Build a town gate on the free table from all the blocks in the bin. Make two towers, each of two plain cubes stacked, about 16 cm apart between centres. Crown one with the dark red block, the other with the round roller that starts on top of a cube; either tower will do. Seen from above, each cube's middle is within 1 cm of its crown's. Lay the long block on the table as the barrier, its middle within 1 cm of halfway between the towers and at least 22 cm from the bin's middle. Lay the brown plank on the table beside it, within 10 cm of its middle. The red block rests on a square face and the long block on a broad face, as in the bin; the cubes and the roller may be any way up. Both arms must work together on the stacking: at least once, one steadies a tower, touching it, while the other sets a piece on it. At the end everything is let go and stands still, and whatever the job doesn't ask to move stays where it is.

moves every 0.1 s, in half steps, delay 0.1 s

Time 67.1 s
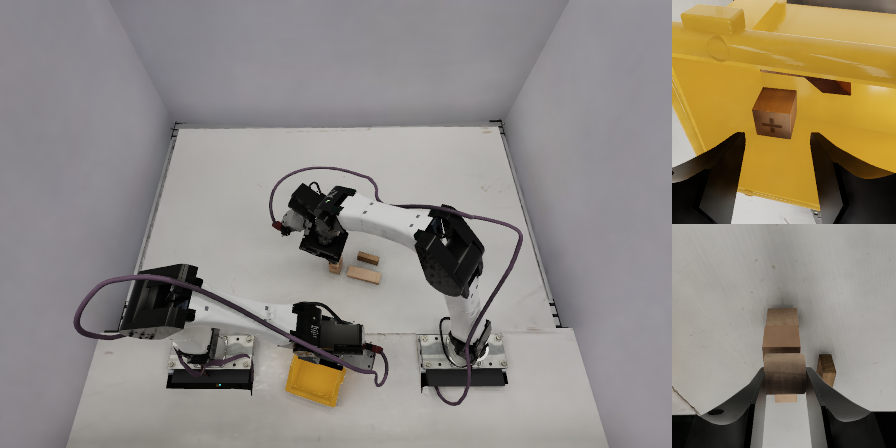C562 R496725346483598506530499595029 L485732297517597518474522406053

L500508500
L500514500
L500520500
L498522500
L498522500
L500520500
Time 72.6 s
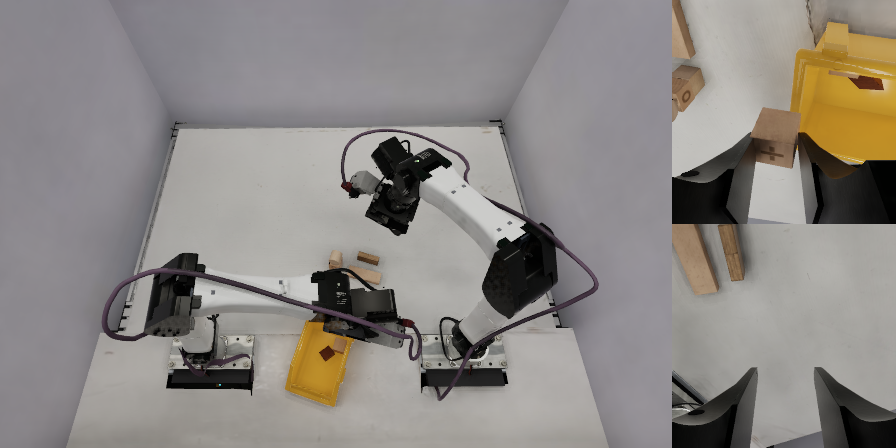C562 R538703358484598515539492592044 L500712306517597518475522406033

R588494477496492499500 L550498539
R587494475496492499500 L556498538
R585494473494492499500 L560498538497502494490
R583494471494492499500 L560498538497502494490
R580496470494492499500 L559498540497502494490
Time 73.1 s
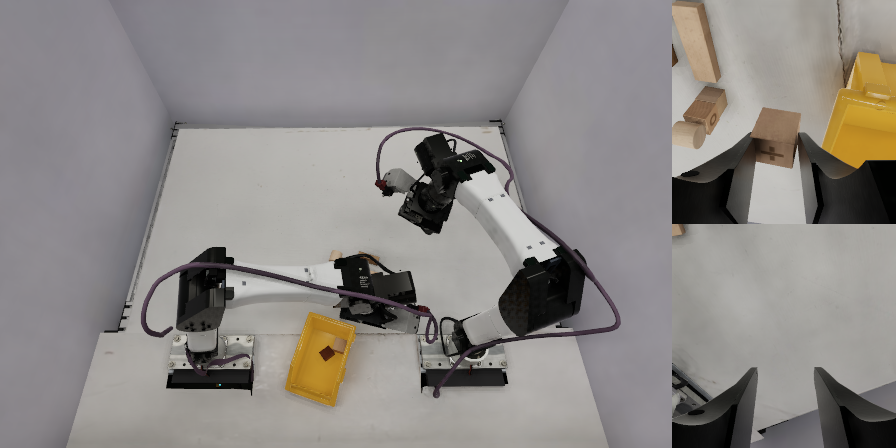C562 R556699356485597518541489591044 L508715313515597517475521406033

R580498466492492499500 L559498540497502494490
R578496464492492499500 L557498540497502494490
R577496462492490499500 L557498540
R575498459492490499500 L554498538
R574498453492490501500 L552500539
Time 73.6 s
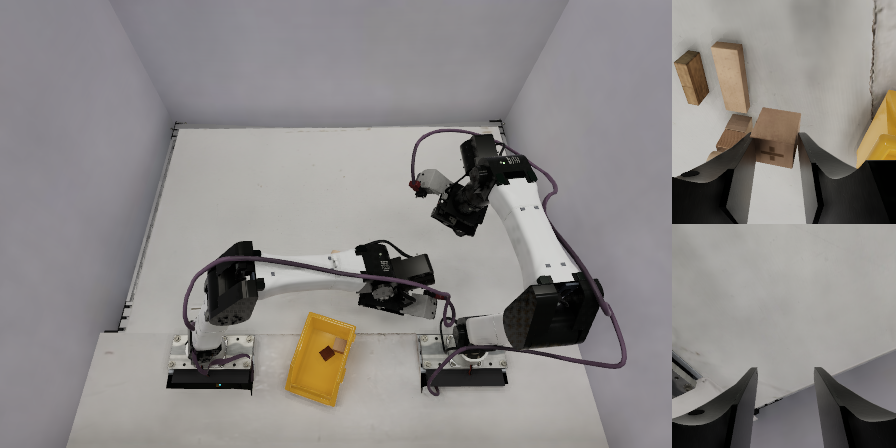C562 R573696352487597521543487589044 L519717320517597517475521405033

R569498449492490503500 L546502538
R567498448492490503500 L542506536
R562500444492490503500 L540510535
R560500442493490505500 L537512533
R555502437493490505500 L535518529494500501490
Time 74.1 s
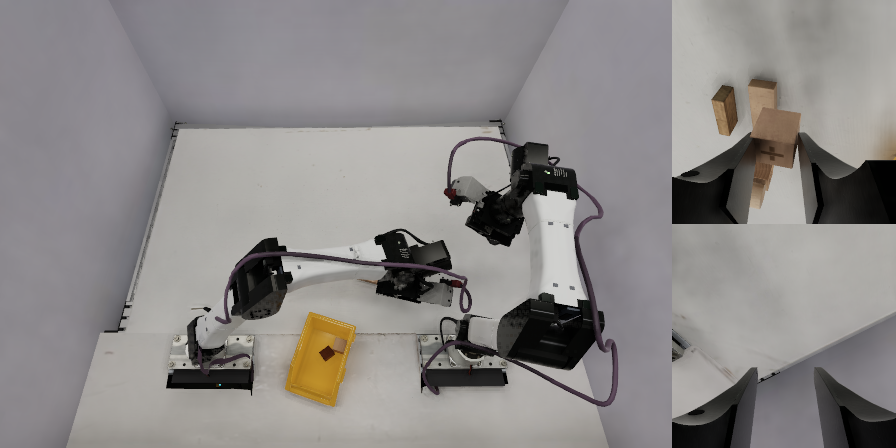C562 R590692344490597523545484588044 L530721328519597517475521406033

R550502440493488507500 L530522528494500503490
R527504453493486507500 L519514519
R518508461493486509500 L512514514
R513508468493486509500 L505510509
R516508469494490511500 L509508509496500501490
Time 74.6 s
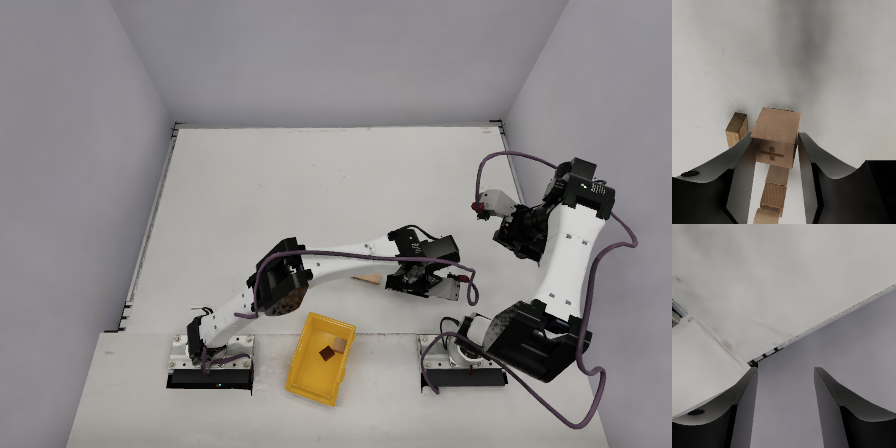C562 R601691335491597524545483588044 L535727332517597516475520405033

R514506472493492509500 L512506510
R502506484495490509500 L507502509
R498508488494490511500 L503502506496498501490
R499510490494492513500 L503502506
R500512488494496513500 L505506505
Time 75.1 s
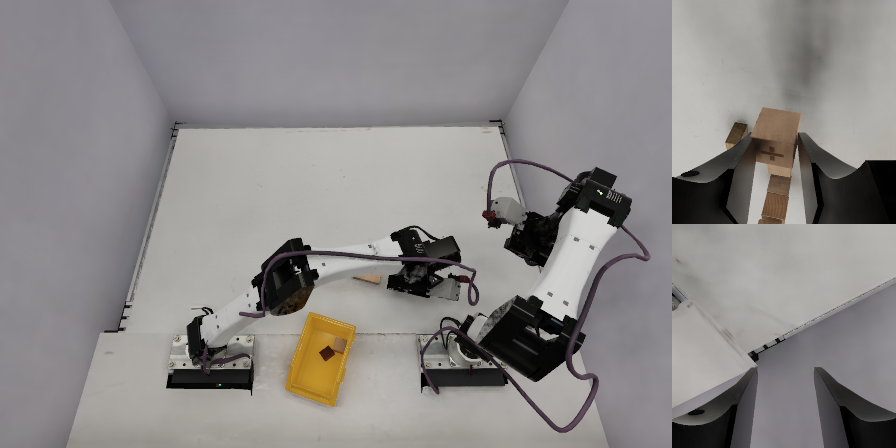C562 R605691331490597523544483588044 L536730333516598515474519405033

R502514490492496513500 L505508505496500501490
R501516492492496513500 L505508505
R501518490492494515500 L507506507
R497514494492496513500 L507500507
R493512497494494513500 L509496507
